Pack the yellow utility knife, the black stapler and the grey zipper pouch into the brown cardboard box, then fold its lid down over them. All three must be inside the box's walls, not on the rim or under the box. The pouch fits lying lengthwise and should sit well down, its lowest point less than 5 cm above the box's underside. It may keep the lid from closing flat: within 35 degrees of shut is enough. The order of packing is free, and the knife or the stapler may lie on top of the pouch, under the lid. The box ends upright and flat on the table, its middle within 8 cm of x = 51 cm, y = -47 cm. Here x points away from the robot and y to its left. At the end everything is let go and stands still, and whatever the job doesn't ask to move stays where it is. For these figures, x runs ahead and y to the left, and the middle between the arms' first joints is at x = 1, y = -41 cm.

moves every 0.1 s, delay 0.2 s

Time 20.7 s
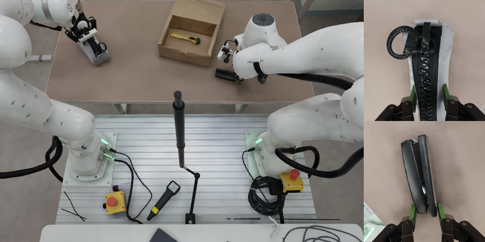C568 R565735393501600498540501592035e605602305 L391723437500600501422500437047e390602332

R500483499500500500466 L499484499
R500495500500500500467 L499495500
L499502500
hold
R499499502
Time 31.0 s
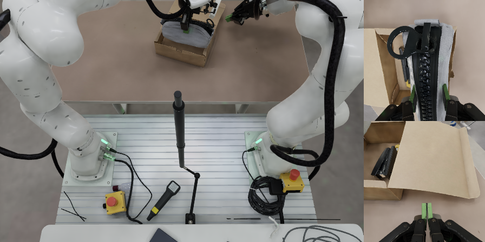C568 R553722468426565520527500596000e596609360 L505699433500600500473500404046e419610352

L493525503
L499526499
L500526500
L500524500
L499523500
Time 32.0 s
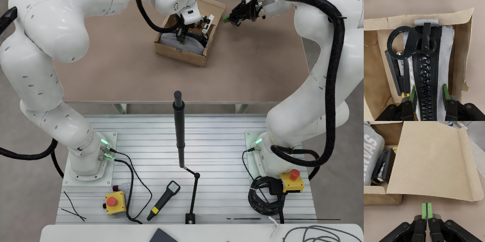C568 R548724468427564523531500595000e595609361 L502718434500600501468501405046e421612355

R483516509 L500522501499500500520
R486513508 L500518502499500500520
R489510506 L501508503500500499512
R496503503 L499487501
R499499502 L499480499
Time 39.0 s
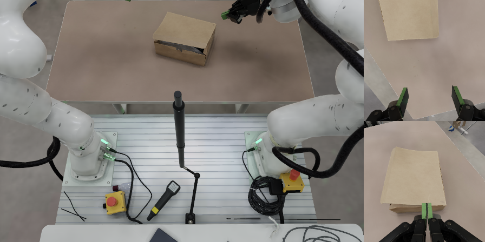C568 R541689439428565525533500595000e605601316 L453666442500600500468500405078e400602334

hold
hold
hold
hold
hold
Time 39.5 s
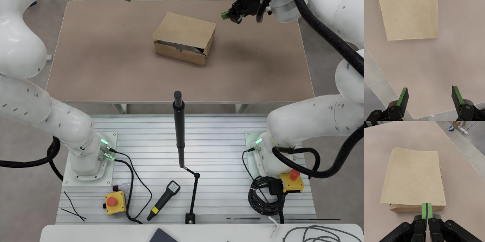C568 R541689439428565525533500595000e605601316 L453666442500600500468500405078e400602334

hold
hold
hold
hold
hold
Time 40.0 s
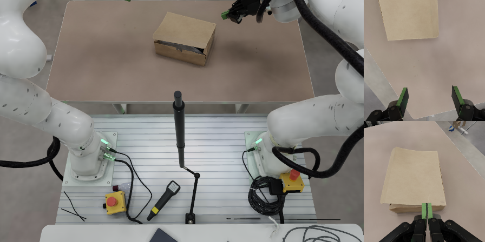C568 R541689439428565525533500595000e605601316 L453666442500600500468500405078e400602334

done
